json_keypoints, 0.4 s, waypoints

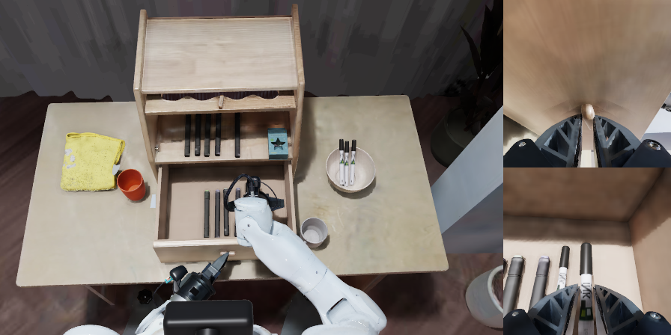R 461 -100 77, 58 -6 -81, 1 -100 8, 13. L 293 -14 89, 77 -63 -11, 0 -17 99, 11. Camera -39 -46 1272, 45 -3 -89, -2 -100 2
{"right": {"points": [390.9, -92.2, 174.7, 460.5, -83.2, 76.0, 460.8, -116.4, 78.8]}, "left": {"points": [200.3, 61.6, 101.7, 293.0, -16.2, 103.5, 292.9, -11.1, 73.5]}}

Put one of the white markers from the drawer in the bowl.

{"right": {"points": [351.4, -118.3, 261.8, 446.7, -103.3, 189.7, 446.9, -123.3, 188.5]}, "left": {"points": [200.4, 61.5, 101.7, 293.1, -15.3, 98.4, 293.1, -11.9, 78.6]}}
